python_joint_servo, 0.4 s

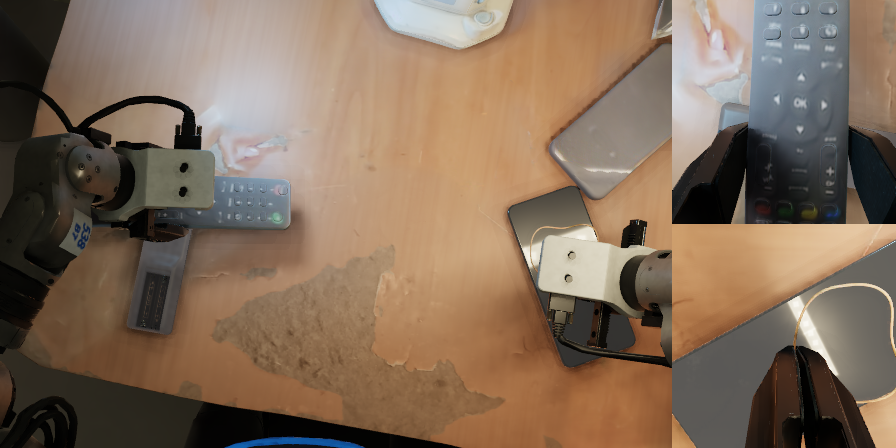R joints -8 -63 11 -2 0 11 68, 200 -245 22, 6 35 -93, 98 -18 0, 1. L joints -50 58 -41 4 -3 25 -71, 278 132 44, -2 -42 -91, -100 3 1, 52. Camera 150 0 861, 13 -2 -99, -1 -100 2
right.servo_j([-0.132, -1.100, 0.189, -0.032, 0.008, 0.185, 1.189])
right.gripper.move(0.001)
left.servo_j([-0.867, 1.004, -0.716, 0.067, -0.045, 0.445, -1.247])
left.gripper.move(0.052)

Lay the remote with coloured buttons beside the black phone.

right.servo_j([-0.106, -1.093, 0.159, -0.104, 0.041, 0.302, 1.162])
right.gripper.move(0.000)
left.servo_j([-0.928, 0.951, -0.740, -0.052, -0.035, 0.647, -1.246])
left.gripper.move(0.037)
